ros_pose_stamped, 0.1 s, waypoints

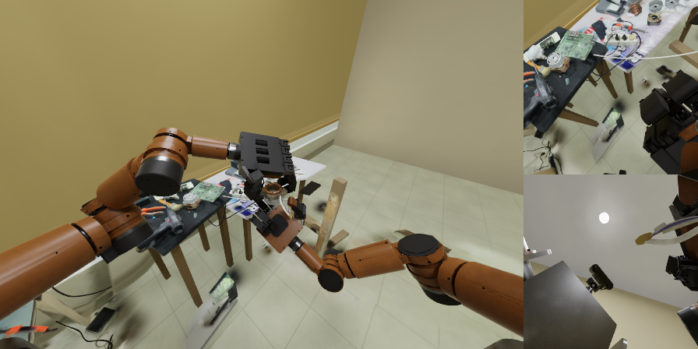R 509 -49 303, -36 0 93, -15 -99 -6, 102, tips -93 -61 158, -142 -169 148, -118 -190 145, -37 -90 42, -19 -109 35. L 531 -26 322, 21 14 -97, 69 -73 4, 59, tips -92 67 154, -120 145 151, -86 152 151, -36 90 43, -18 109 35. Base. Camera 91 -1 657, 85 0 -53, 0 -100 0
right_pose: {position: {x: 0.5086, y: -0.0488, z: 0.3026}, orientation: {x: -0.184, y: -0.014, z: 0.980, w: 0.081}}
right_gripper: {position: 0.1022}
right_thumb: {thumb_x: -0.0927, thumb_y: -0.0615, thumb_z: 0.1585}
right_index: {index_x: -0.1421, index_y: -0.1691, index_z: 0.1481}
right_middle: {middle_x: -0.1178, middle_y: -0.1898, middle_z: 0.1450}
right_ring: {ring_x: -0.0374, ring_y: -0.0904, ring_z: 0.0421}
right_little: {little_x: -0.0188, little_y: -0.1090, little_z: 0.0353}
left_pose: {position: {x: 0.5312, y: -0.0261, z: 0.3219}, orientation: {x: -0.920, y: -0.370, z: -0.124, w: 0.026}}
left_gripper: {position: 0.0593}
left_thumb: {thumb_x: -0.0915, thumb_y: 0.0673, thumb_z: 0.1544}
left_index: {index_x: -0.1203, index_y: 0.1454, index_z: 0.1510}
left_middle: {middle_x: -0.0855, middle_y: 0.1519, middle_z: 0.1514}
left_ring: {ring_x: -0.0364, ring_y: 0.0902, ring_z: 0.0433}
left_little: {little_x: -0.0183, little_y: 0.1090, little_z: 0.0351}
base: {forward: 0.0000, left: 0.0000, turn_left: 0.000}

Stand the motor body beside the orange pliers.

right_pose: {position: {x: 0.5020, y: -0.0728, z: 0.2566}, orientation: {x: -0.189, y: -0.012, z: 0.979, w: 0.080}}
right_gripper: {position: 0.1010}
right_thumb: {thumb_x: -0.0927, thumb_y: -0.0615, thumb_z: 0.1584}
right_middle: {middle_x: -0.1180, middle_y: -0.1899, middle_z: 0.1449}
right_ring: {ring_x: -0.0377, ring_y: -0.0906, ring_z: 0.0417}
right_little: {little_x: -0.0193, little_y: -0.1092, little_z: 0.0342}
left_pose: {position: {x: 0.5313, y: -0.0260, z: 0.3219}, orientation: {x: -0.921, y: -0.371, z: -0.118, w: 0.028}}
left_gripper: {position: 0.0573}
left_index: {index_x: -0.1202, index_y: 0.1454, index_z: 0.1513}
left_middle: {middle_x: -0.0853, middle_y: 0.1517, middle_z: 0.1515}
left_ring: {ring_x: -0.0363, ring_y: 0.0902, ring_z: 0.0437}
left_little: {little_x: -0.0187, little_y: 0.1093, little_z: 0.0344}
base: {forward: 0.0000, left: 0.0000, turn_left: 0.002}
